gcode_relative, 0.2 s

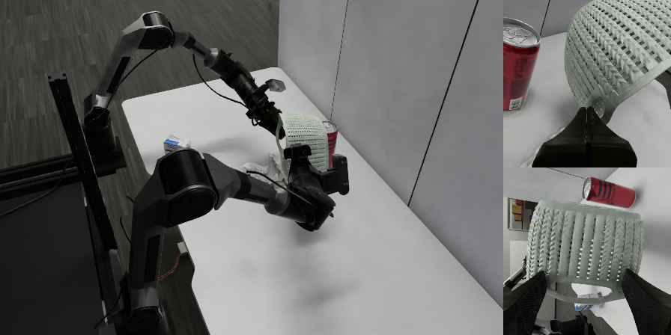R 393 -132 220, 32 88 -35, 6 -39 -92, 79. L 444 83 138, 24 -89 -38, -77 -42 48, 0. Camera 20 -824 912, 26 70 -67, 93 -36 0

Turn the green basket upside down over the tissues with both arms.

T1 G91 G1 X0.4 Y9.8 Z-1.4 A-2.1 B-6.5 C4.9 S79.1
T2 G91 G1 X2.7 Y10.4 Z-1.5 A0.7 B-0.2 C1.1 S0.0
